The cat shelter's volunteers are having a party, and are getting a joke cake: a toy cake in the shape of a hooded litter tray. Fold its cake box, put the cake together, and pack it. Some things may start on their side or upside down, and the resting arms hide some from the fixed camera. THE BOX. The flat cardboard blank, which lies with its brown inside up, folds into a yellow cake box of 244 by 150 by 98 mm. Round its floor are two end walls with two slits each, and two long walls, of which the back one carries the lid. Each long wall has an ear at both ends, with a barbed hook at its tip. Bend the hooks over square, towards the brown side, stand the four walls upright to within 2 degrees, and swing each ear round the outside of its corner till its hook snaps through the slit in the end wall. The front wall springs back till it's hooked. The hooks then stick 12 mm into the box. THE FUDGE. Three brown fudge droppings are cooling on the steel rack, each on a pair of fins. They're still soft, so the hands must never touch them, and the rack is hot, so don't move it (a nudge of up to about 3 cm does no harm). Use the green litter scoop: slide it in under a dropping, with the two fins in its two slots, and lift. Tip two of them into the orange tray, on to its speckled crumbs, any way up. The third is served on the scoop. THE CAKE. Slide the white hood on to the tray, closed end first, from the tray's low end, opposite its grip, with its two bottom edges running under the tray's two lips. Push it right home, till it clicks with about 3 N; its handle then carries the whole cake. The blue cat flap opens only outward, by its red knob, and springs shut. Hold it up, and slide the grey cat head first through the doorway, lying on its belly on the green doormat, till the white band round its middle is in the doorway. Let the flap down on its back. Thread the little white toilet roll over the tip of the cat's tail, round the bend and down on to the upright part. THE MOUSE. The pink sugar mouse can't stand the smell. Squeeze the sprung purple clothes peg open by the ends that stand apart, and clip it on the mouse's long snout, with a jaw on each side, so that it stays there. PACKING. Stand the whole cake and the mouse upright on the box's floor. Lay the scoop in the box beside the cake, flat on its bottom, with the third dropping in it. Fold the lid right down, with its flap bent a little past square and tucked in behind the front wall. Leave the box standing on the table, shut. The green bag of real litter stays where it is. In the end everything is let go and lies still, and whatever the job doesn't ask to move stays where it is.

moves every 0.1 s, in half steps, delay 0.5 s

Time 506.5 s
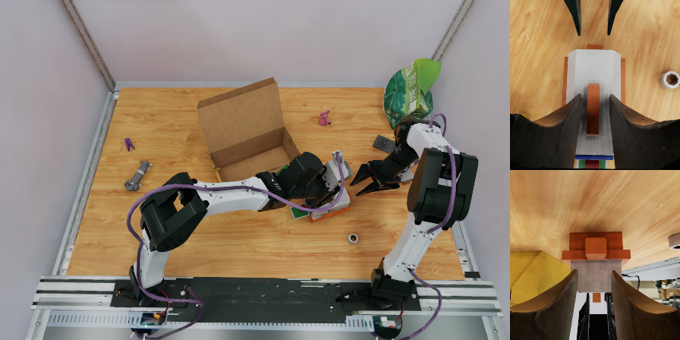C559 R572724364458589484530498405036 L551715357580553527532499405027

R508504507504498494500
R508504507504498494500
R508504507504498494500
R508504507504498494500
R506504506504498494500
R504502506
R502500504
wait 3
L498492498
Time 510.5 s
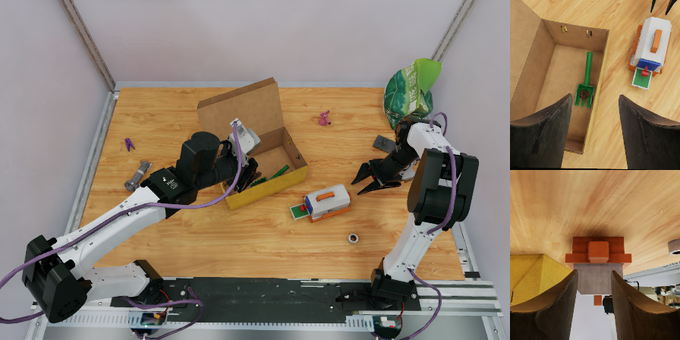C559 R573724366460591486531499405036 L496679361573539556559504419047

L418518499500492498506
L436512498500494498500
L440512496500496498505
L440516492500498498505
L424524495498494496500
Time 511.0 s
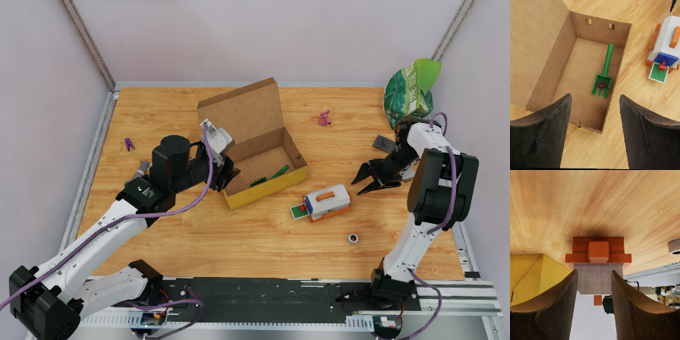C559 R573724366460591486531499405036 L482680361570536562565505424054

L438518496498494498500
L446518493500498496500
L447522491500500496500
L430532493498498496500
L444518496
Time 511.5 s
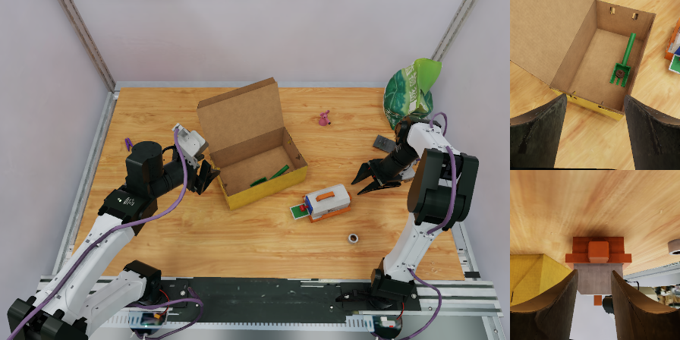C559 R573724366460591486531499405036 L465682363564533570573505431059

L454516495502502496505
L452524493502502494505
L436532494503498492500
L448520499502498494500
L456516499506502494500
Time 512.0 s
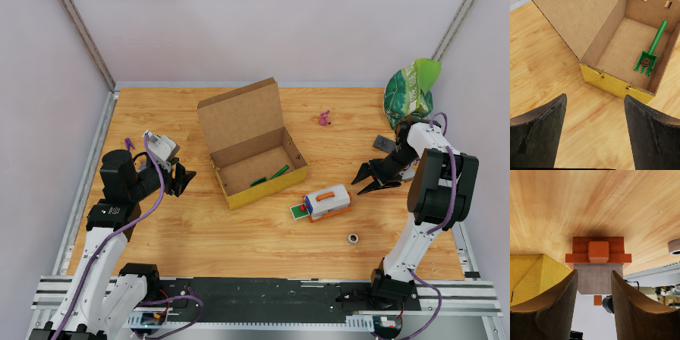C559 R573724366460591486531499405036 L451685364558531576579505438059

L456518501508504495500
L438532502506500494500
L450526503504500494500
L456524501506504494500
L458526501508504495500
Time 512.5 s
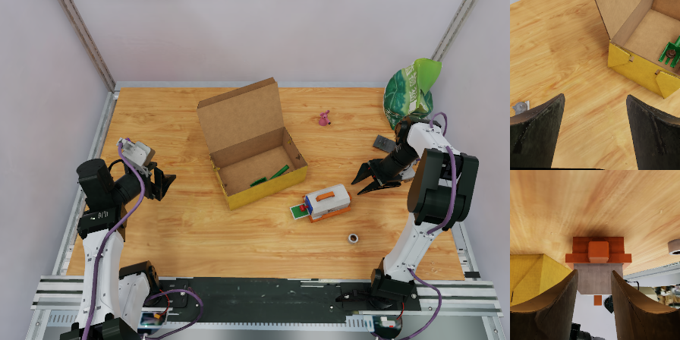C559 R573724366460591486531499405036 L438690364552529580583503445063

L442538502506500494500
L454530503504500494500
L458530503506502496500
L456532503508502497500
L442544504508498495500
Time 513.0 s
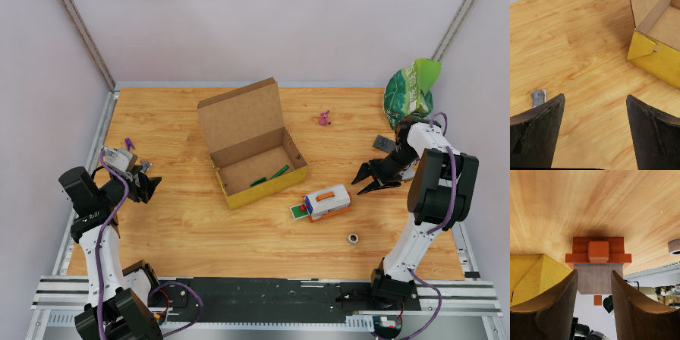C559 R573724366460591486531499405036 L425696365549525584586503449063

L454538501506498494500
L462538504508502497500
L462538504510502499500
L452552505508500497500
L462544502506500494500
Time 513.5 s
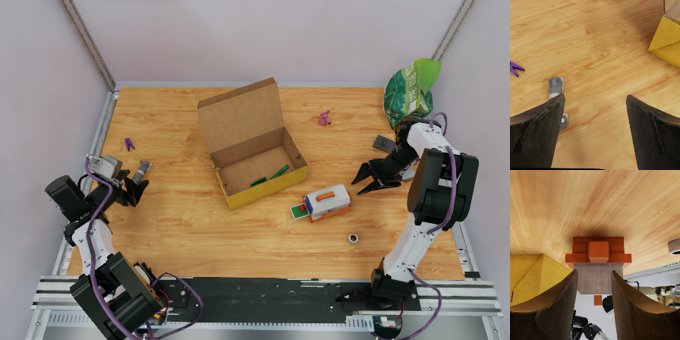C559 R573724366460591486531499405036 L414703365544523587589501454063

L472538502508502497500
L478530505510504501500
L480534503508502499500
L482536501504502496500
L486528499504502496500
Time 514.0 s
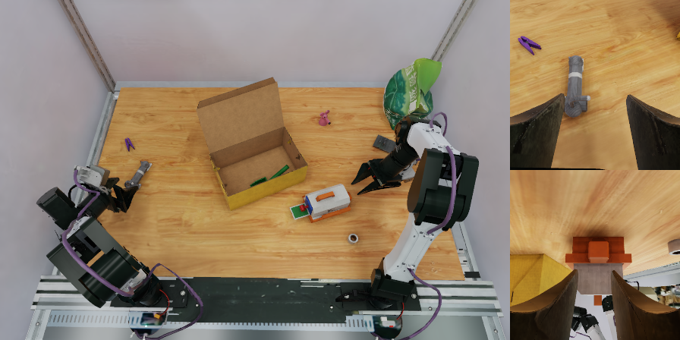C559 R573724366460591486531499405036 L404714366540521589592499460063

L490518499504502496500
L494514500504504496500
L496512500504504496500
L498516498502504494500
L498518498502504494500
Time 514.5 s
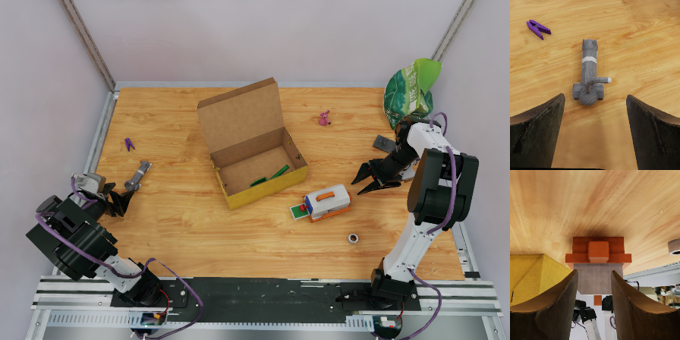C559 R573724366460591486531499405036 L398722366538519591592500462063

L498518498502502494500
L500514498502504494500
L502508498501504492500
L504504496501504492500
L506502496499504492500
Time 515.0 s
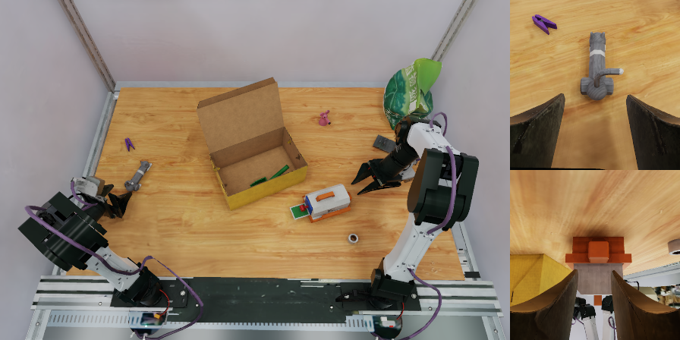C559 R573724366460591486531499405036 L395726367537518591593502463063

L506502496499504492500
L506504496499504490500
L506504496499504490500
L506504496499504490500
L506504496499504490500
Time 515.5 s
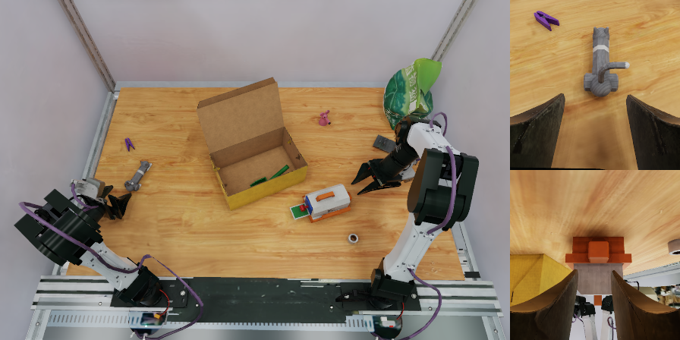C559 R573724366460591486531499405036 L395727367536517592593503463063

L506504496499504490500
L506504496499504490500
L506502498499504492500
L504500500498502494500
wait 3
L502502506
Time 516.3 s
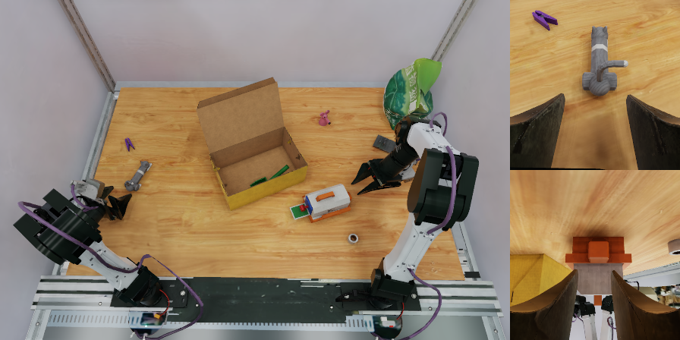C559 R573724366460591486531499405036 L395728367537516591592502462063

L505504510
L511512523
L512516533
L517520541
L511518541502494506500
L504512534501492508500
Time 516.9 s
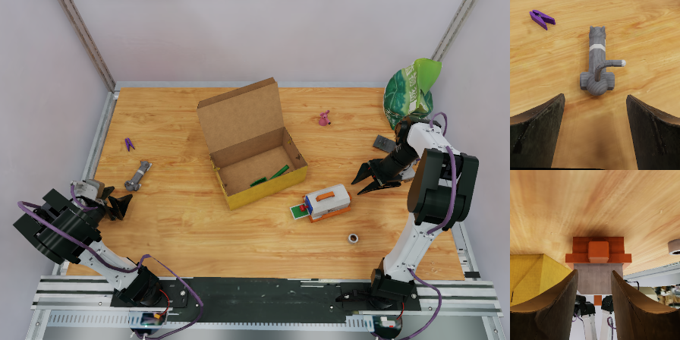C559 R573724366460591486531499405036 L395728366538516591592500462063

L500508528501490508500
L498506524501490508500
L499508522502492506500
L499508516500492504500
L499508516500492504500
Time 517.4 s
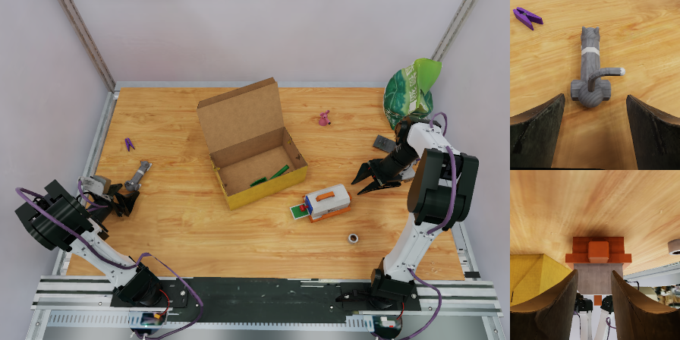C559 R573724366460591486531499405036 L399732371541516590591497459063

L499506518502492504500
L499506516502494504500
L497506514500494504500
L497504512498494504500
L497504512498494502500
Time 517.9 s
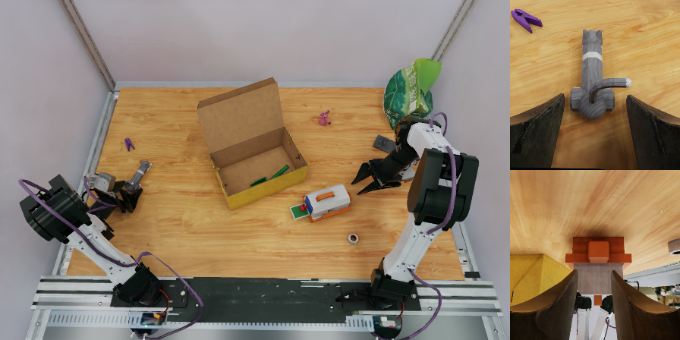C559 R573724366460591486531499405036 L400734375540516590592498460063

L495504510498494502500
L495504510498494502500
L495504508498494502500
L493504508498494502500
L493504508498494502500
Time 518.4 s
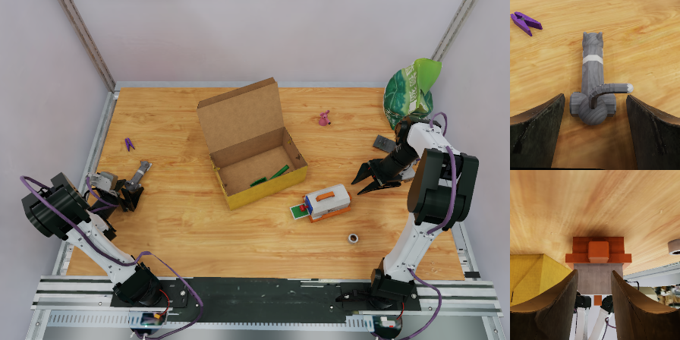C559 R573724366460591486531499405036 L401734376540515591592500460063

L495504508498494502500
L495504508498494502500
L493504508498494502500
L493504508498494502500
L493504508498494502500
L493504508498494502500
L493504508498494502500
L495504508498494502500
L496504506498494502500
L496504504
L496504502
L498504502
L498504502
L498504500
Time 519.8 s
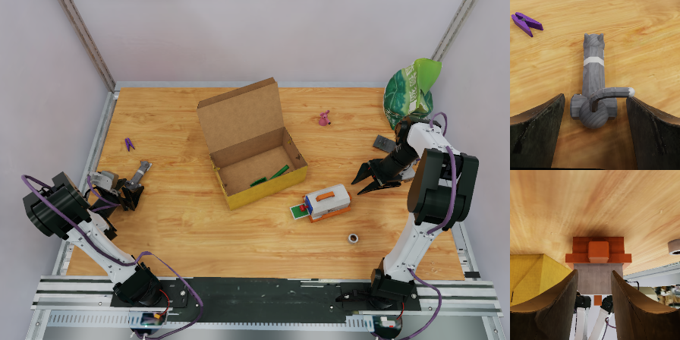C559 R573724366460591486531499405036 L401734377539515591592500461063

hold
hold
hold
L498504500
hold
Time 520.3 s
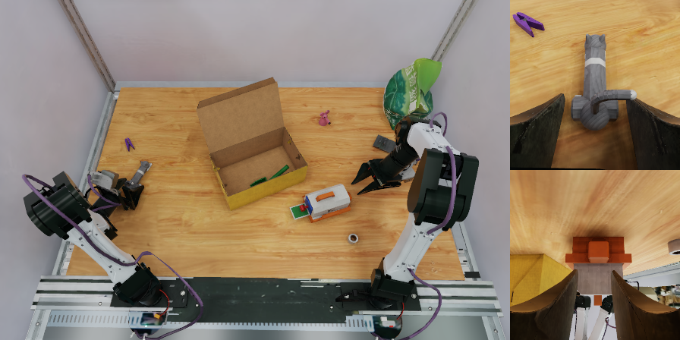C559 R573724366460591486531499405036 L400734377538516591592500461063

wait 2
L498504500500498500460
L498504500500498500460
L500504500500500500460
L500504498498500500460
L500504498498500500460
L500504498498500500460
L500504498
L500504498
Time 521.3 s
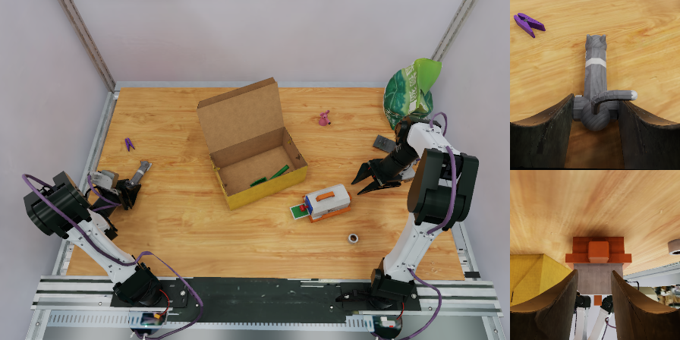C559 R573724366460591486531499405036 L400734377538515591592500462042

L500500498
L500496498
L500490498
L500482498
L500478498
L500476498
L500478500
L500480500
L502480502506502504490
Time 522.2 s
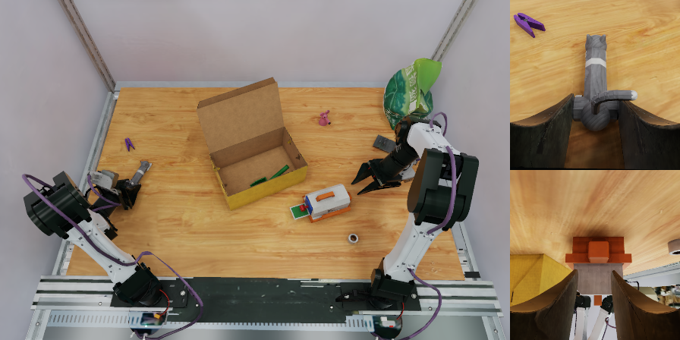C559 R573724366460591486531499405036 L400734377538516591592500462042

L500480502506502504490
L502480502506502504490
L500480502506502504490
L502480502506502504490
L502480502506502504490
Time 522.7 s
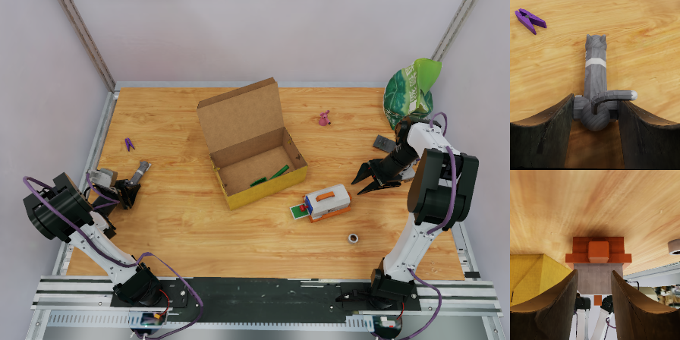C559 R573724366460591486531499405036 L400733377537518591593498463042

L500480502506502504490
L502480502506502504490
L502480502506502504490
L500480502506502504490
L500480502506502504490
R498488498502494500500 L502468502506502504490
R494474498504490500500 L502454502506502504490
R488450495508476501500 L502444502506502504490
R481428489512464501500 L502434502508504505490
R475420482516452501500 L518438501508508503490
R472420474516446501500 L530444500508512501490
R476436470514448499500 L552438499510520501490
R480450471510450499500 L570430497510526499490
R484464471508458499500 L577428493512528499490
